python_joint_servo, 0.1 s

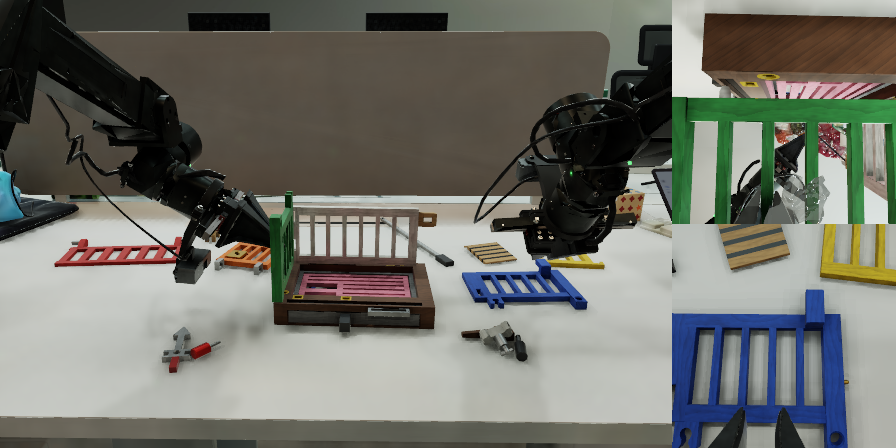R joints 8 99 62 -11 6 5, 456 -256 68, 65 -1 -76, 1 -100 2, 18. L joints -9 126 102 -54 59 -102, 427 88 99, -6 -86 -51, 100 -6 -1, 6. Camera -228 17 343, 95 0 -32, 0 -100 0
right.servo_j([0.142, 1.732, 1.079, -0.184, 0.104, 0.084])
right.gripper.move(0.018)
left.servo_j([-0.165, 2.205, 1.778, -0.950, 1.024, -1.772])
left.gripper.move(0.006)

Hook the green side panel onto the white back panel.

right.gripper.move(0.017)
left.servo_j([-0.162, 2.220, 1.784, -0.936, 1.029, -1.768])
left.gripper.move(0.000)
